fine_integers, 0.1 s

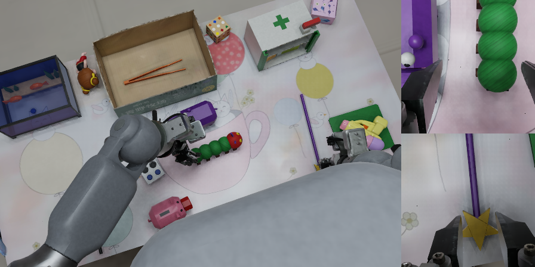R 181 -338 66, 25 -3 -97, -11 -99 0, 28. L 324 -23 103, 5 -42 -91, -100 -7 -2, 60. Camera 99 33 1221, 21 -7 -97, -31 -95 0
18119,-33790,6644,30947,-1709,3993,2784,32415,-2350,10261,20617,-19245,4710,6002

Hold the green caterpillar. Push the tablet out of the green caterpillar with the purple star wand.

18123,-33815,6636,30940,-1708,3984,2717,31279,-2825,9850,20545,-19228,4653,6150
